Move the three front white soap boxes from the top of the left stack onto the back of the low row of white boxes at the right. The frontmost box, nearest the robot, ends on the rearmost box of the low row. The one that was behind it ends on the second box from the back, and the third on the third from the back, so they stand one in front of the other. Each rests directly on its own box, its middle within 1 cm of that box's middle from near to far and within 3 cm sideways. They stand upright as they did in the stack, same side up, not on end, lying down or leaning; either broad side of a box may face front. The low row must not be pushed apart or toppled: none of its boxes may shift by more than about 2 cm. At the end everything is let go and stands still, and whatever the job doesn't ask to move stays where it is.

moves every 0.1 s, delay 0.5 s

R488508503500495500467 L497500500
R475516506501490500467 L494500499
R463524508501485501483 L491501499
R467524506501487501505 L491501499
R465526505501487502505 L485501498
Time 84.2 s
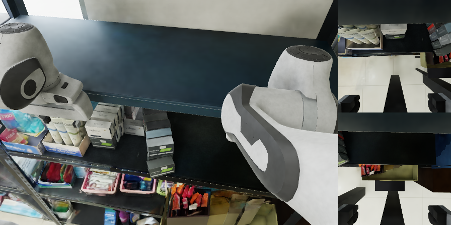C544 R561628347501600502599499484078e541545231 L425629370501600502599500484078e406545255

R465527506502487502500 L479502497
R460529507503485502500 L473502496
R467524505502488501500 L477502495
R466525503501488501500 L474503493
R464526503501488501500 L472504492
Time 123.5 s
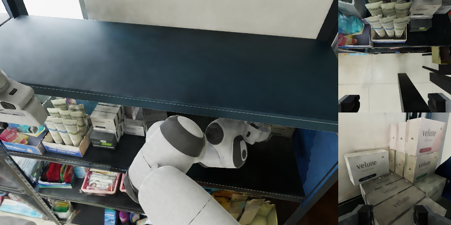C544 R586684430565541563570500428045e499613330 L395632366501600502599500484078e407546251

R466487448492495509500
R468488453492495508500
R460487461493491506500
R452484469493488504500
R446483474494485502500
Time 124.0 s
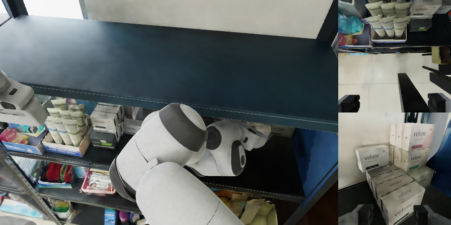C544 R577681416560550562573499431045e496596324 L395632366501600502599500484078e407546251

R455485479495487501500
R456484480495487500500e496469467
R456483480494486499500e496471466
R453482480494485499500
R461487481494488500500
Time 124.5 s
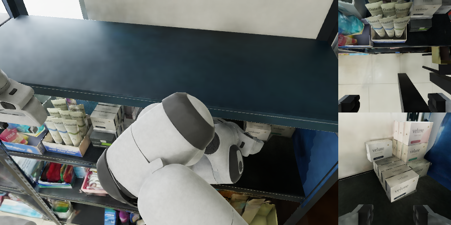C544 R566677406553557563577499436045e496582316 L395632366501600502599500484078e407546251

R459489480493488500500
R458489481492487499500
R453487481492485499500
R462490482493488499500
R460491482493487499500
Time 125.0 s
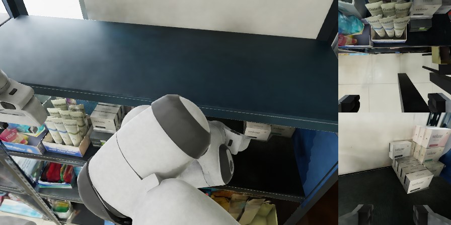C544 R551672404544559568586496449045e492575306 L395632366501600502599500484078e407546251

R459491482492485498500
R454491483492483498500
R450491483493482498500
R448492483494481498500
R451494483494481497500
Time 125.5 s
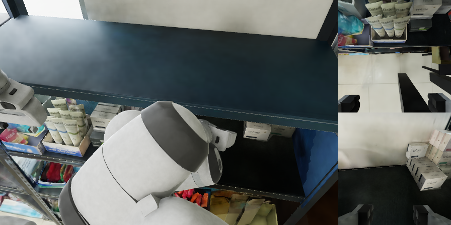C544 R538668402536561571591493459045e491570298 L395632366501600502599500484078e407546251

R451496485494481497500
R451496487495480496500
R453496489496481497500
R451497492496480497500
R448499493497480497500
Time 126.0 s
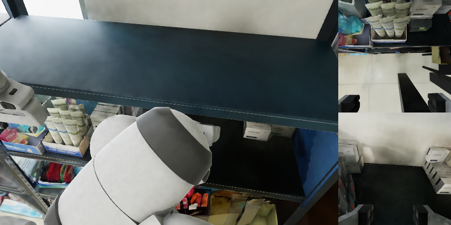C544 R520664400524563574597488478045e491566290 L395632366501600502599500484078e407546251

R450499494497480497500e508492497
R448500495498480497500
R448501496499480497500
R451502497499482498500
R449505498499482498500
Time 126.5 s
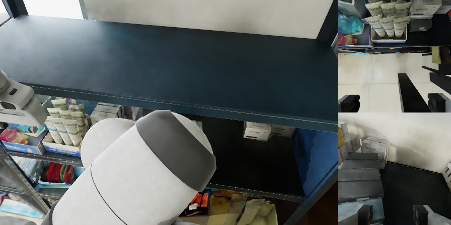C544 R503664399512565575598483499045e491564286 L395632366501600502599500484078e407546251

R449506501500482497500
R452506503501482497500
R451508506501482496500
R450510507502481496500
R451510508502481496500
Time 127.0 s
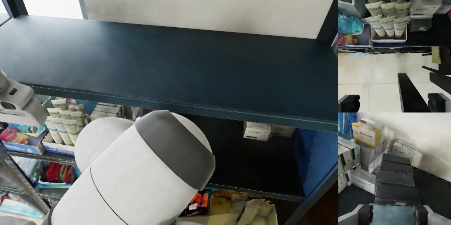C544 R486664399499566575595478521045e491564286 L395632366501600502599500484078e407546251

R450511509502481496500
R450510509502480496500
R453509509502481496500
R463507507501485497500
R468505506501487497500
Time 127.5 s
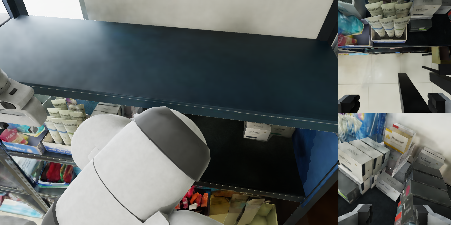C544 R469667401487567573589476539045e490566290 L395632366501600502599500484078e407546251

R471504505501488497500
R472503503501488497500
R474503502501489498500
R476502501500490498500
R479501501500491498500
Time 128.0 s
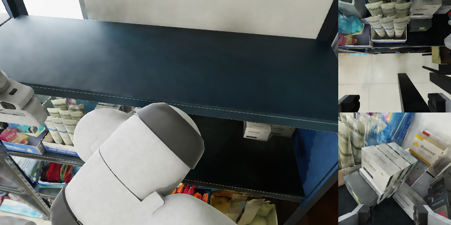C544 R455671404476568570579472554045e490571296 L395632366501600502599500484078e407546251

R480500500500492498500
R481499500501492499500
R480500499501492499500
R482500498501493499500
R485500498501494499500
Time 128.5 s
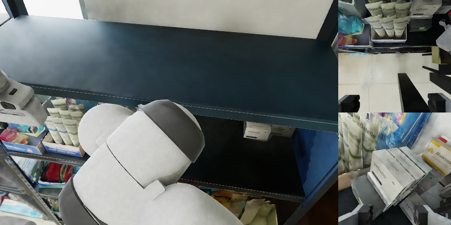C544 R448672407472568567573470562045e490573301 L395632366501600502599500484078e407546251

R487499497501495499500e505498505
R489498496500496500500e506497504
R490497496500496500500
R491494495500497500500
R493494496
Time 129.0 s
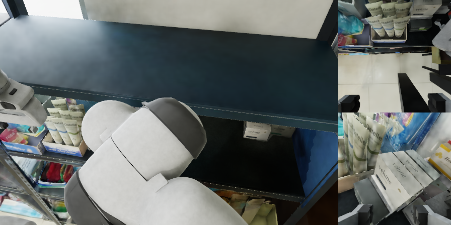C544 R445673408470569566569469565045e491574303 L395632366501600502599500484078e407546251

R495494496
R498495497
R501497498
R503499498
R503500498
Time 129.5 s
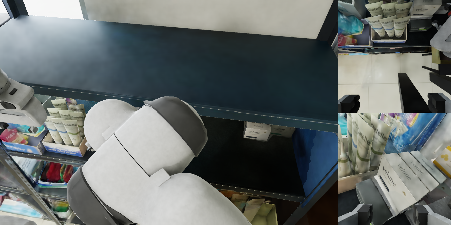C544 R443674408468569565567468567045e492574305 L395632366501600502599500484078e407546251

R503501497
R502501497
R501501498
hold
hold
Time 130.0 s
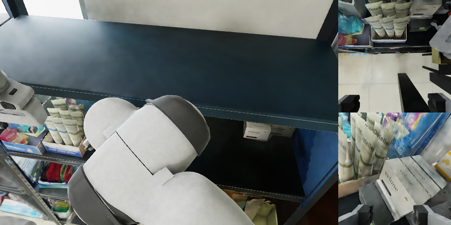C544 R441672408467569565566468568045e493573304 L395632366501600502599500484078e407546251

hold
R486500507504496498500
R473500515508491495500
R474500515507492496500
R467505522509491494500
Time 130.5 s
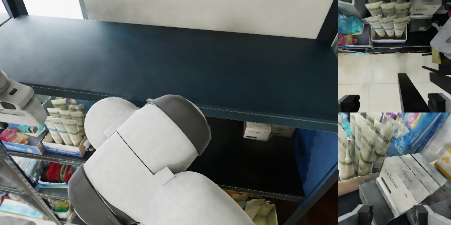C544 R442673407468569564566468568045e493573304 L395632366501600502599500484078e407546251

R462509527510489492500
R456511531512487491500
R452512534513485490500
R462517528511489492500
R474520522508492495500
R488524515505495497500
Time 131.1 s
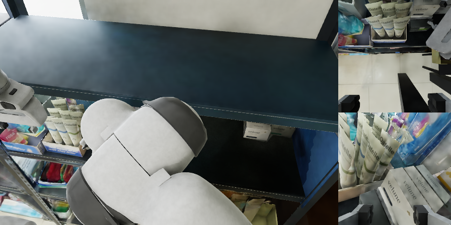C544 R436671410465567566559461571045e491575305 L395632366501600502599500484078e407546251

R495525511504497498500
R506519506503497499500
R515512503503497500500
R518509500503498500500
R520508498502498499500
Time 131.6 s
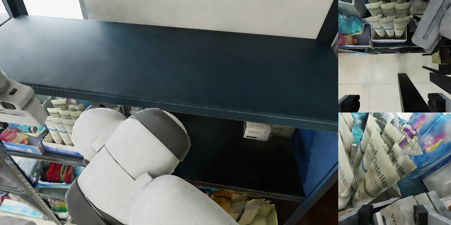C544 R424673416463563568548450572045e487585307 L395632366501600502599500484078e407546251

R519509495
R517509493
R517508491
R518507490
R514497490
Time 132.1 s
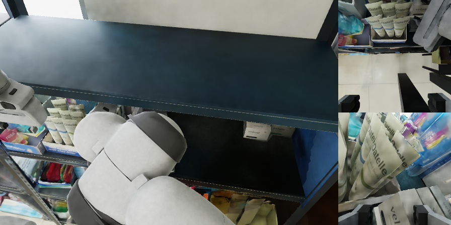C544 R427676417463562569547448572045e486588308 L395632366501600502599500484078e407546251

R510487491
R509488493500499500533
R508491494500500500533
R516497496499503503519e506491500
R521502497498506505500e506493502
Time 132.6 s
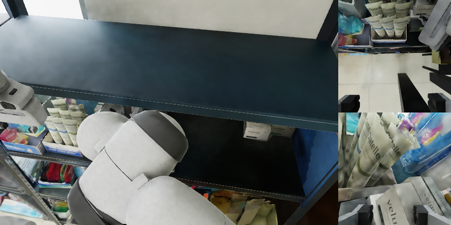C544 R433676417462561570547448571045e486586308 L395632366501600502599500484078e407546251

R524504499498507506500
R517503499498504505500
R515501499499503505500
R512500500499503505500
R511499500500504505500
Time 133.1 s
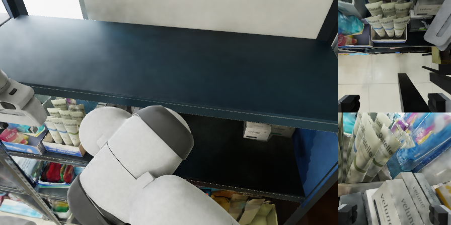C544 R436673416463562570549449571080e488583307 L395632366501600502599500484078e407546251

R510500500500504505500
R508501499500503505500
R508501499499503505500
R509501500499503505500
R507500500499503505500
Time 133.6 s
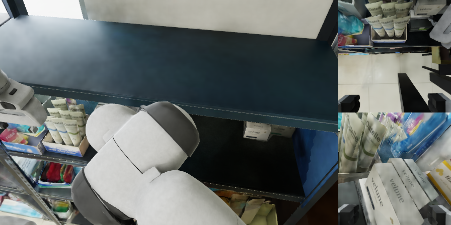C544 R444674417466562571557453568076e490581309 L395632366501600502599500484078e407546251

R504499500500502505500
R500499499500501504500
R498500499500500504500
R498500499500500504500
R499500499500500504500
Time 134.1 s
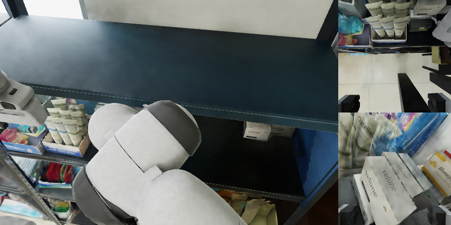C544 R448675417468562572561455566076e490581309 L395632366501600502599500484078e407546251

R499500500
hold
hold
hold
hold
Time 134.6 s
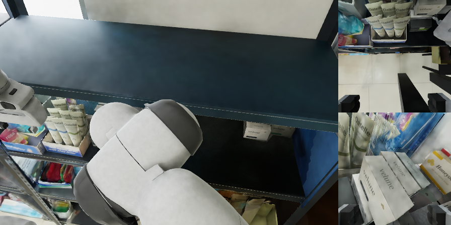C544 R449675417467561572563457565076e491580309 L395632366501600502599500484078e407546251

R495508507496501504500
R491515514491503509500
R492516515488505512500
R495513515488506514500
R495512516490505508500
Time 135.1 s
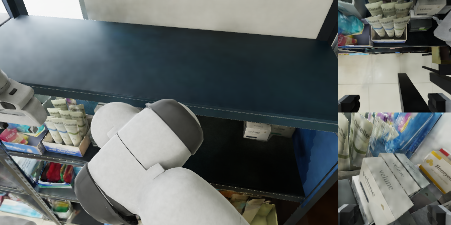C544 R448674417466560572564458565076e492580310 L395632366501600502599500484078e407546251

R493513516492503503500
R492510512495502500500
R492507509
R490507496497501501496
R487507485496502504500
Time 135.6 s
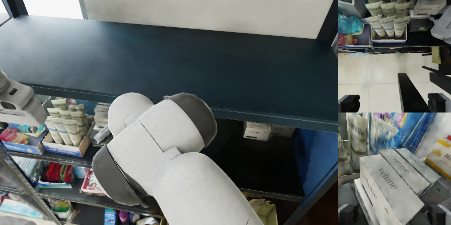C544 R447679419461563567571475566076e497581317 L395632366501600502599500484078e407546251

R487507479495502506489
R489506475495503507491
R489505474495503508489
R489503475494504509496
R486502476494504509490
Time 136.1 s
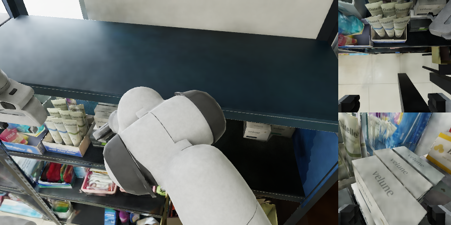C544 R446680421460565564573480566075e501582321 L395632366501600502599500484078e407546251

R484502478495505509500
R488502492496504506500
R493502504498504503500e504504506
R498501509499503501500
R501501511
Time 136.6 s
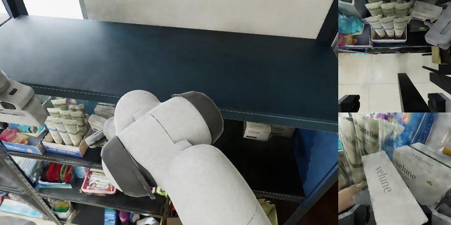C544 R440682413454565561575492566051e500582320 L395632366501600502599500484078e407546251

R502503509
R501504507
R500505505
R499505504
R499505503500501498494
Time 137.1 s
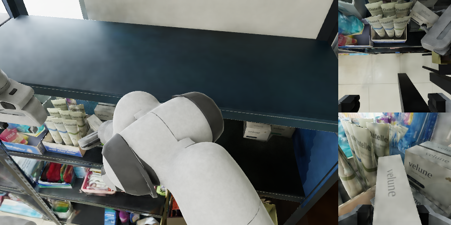C544 R435682409449563559577503563046e501582320 L395632366501600502599500484078e407546251

R499504503500500498494
R500503502500500499489
R500503502500500499489
R500502501500500500489
R500502501500500500489
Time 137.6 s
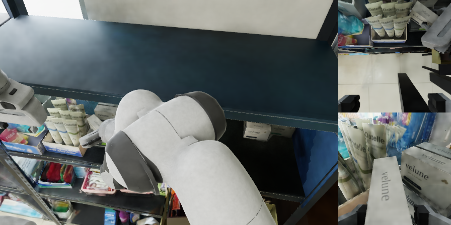C544 R435682410450563559578502563045e502582321 L395632366501600502599500484078e407546251

R500502501500500500489
R500502501500500500494
R501502500500500500494
R504494492500500500494
R507486483500500500504
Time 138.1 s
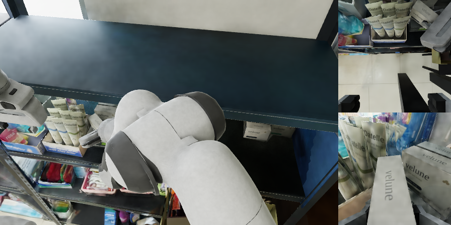C544 R435682410451564559578501563030e501582321 L395632366501600502599500484078e407546251

R507486483
R507486483
R506486485
R506486488
R505486490
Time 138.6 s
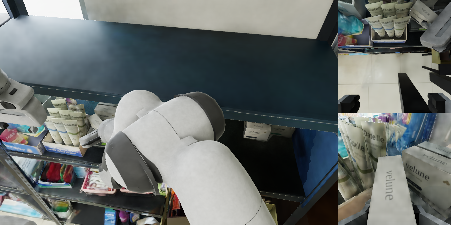C544 R435682410451564559578501563030e501582321 L395632366501600502599500484078e407546251

R505486491
R504488491
R504492493
R503497495
R502500498
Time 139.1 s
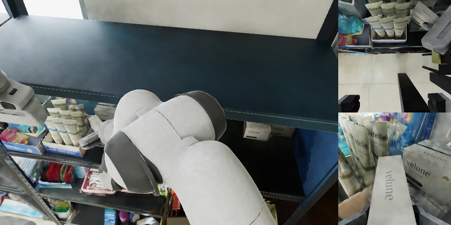C544 R436682408451565559578501563030e502581320 L395632366501600502599500484078e407546251

R500502500
R499502502
R498502502
R498502502
R498502502
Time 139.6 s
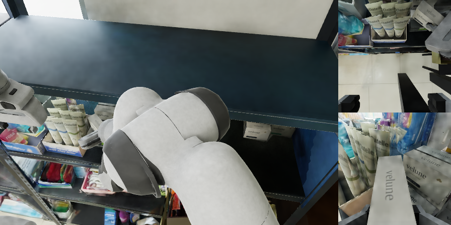C544 R437678406451564559578501563030e502577318 L395632366501600502599500484078e407546251

R498502502
R498502502
R498502502
R498502502
R510497494496504495500
R523492486492509490500
R522492485492508490500
R529483477492508490500
R536478473492509492500
R536480475493508493500
R540478474495508495500
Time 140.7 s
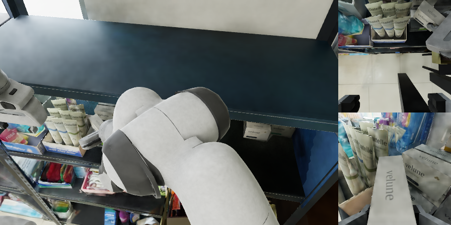C544 R438678406454565560579500561029e502576317 L395632366501600502599500484078e407546251

R544477474498508497500
R542479475499508498500
R545479475500508500500
R546479475502508501500
R547479477503507502500
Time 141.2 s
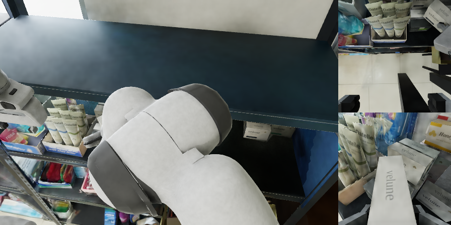C544 R447674402466572561585496552029e500568308 L395632366501600502599500484078e407546251

R550481478502507502500
R551483479501508502500
R552484479500508503500
R538488481499506502500
R538491482498506502500
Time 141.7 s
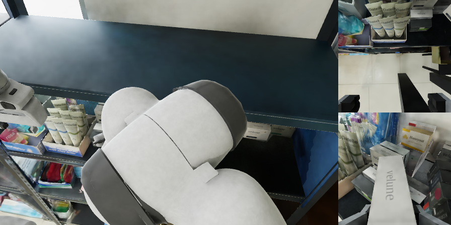C544 R461667398474570566591494542029e503561300 L395632366501600502599500484078e407546251

R540492483497508503500
R546493484497509503500
R538494485497507503500
R539497486496508503500
R542499488495510504500
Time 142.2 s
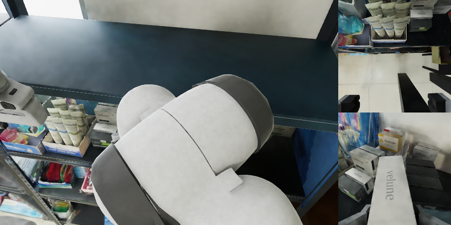C544 R478662395479567572595495532029e508556297 L395632366501600502599500484078e407546251

R547501489495513504500
R538501490496510504500
R538504491496511504500
R539508492496513505500
R544510494495515505500
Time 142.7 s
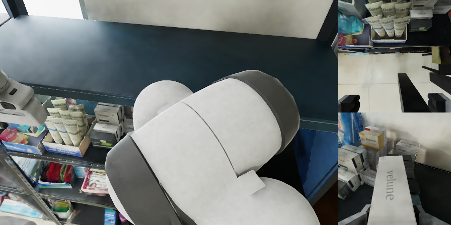C544 R492661393486567573598496522029e512553296 L395632366501600502599500484078e407546251

R534509494496512505500
R535512496496513504500
R536516498497515504500
R542520500497517504500
R533519500497513503500
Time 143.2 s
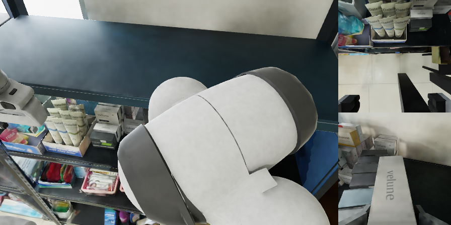C544 R507663393496569572600498507029e516551297 L395632366501600502599500484078e407546251

R535520502497514502500
R537520504498515502500
R541522506499517502500
R531519506499514502500
R533518508500514501500
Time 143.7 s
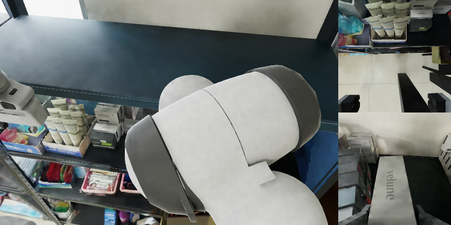C544 R522666393506571570599502490029e517552300 L395632366501600502599500484078e407546251

R536518509501516501500
R541518509502517501500
R546517510503519500500
R548516511505520499500e480530522
R543514511505518499500e478530519
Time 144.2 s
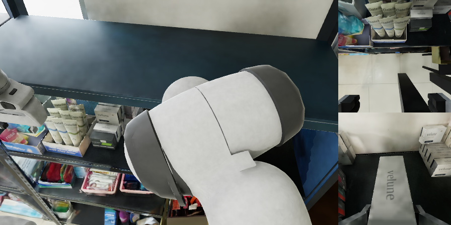C544 R535672394518572567596502473029e515556305 L395632366501600502599500484078e407546251

R540513512506518498500
R535512512505517497500
R530512511505516496500
R520512509503512498500
R517511509502511498500
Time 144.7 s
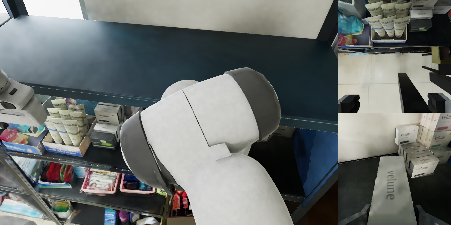C544 R551675397533569565588502453029e512563311 L395632366501600502599500484078e407546251

R515510508501510498500e474529502
R515509507501510498500e474528501
R513509506501509498500
R512509504500508498500
R512510503500507499500
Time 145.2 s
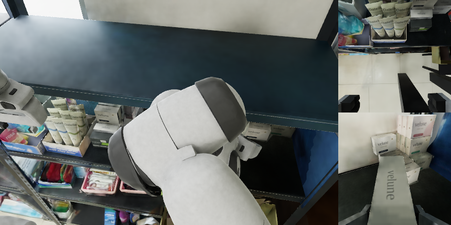C544 R564677401547562563579502438029e504572316 L395632366501600502599500484078e407546251

R512509503500507499500
R513509503500508499500e483524500
R510508501500507500500
R507508500499505500500
R504509498499503501500
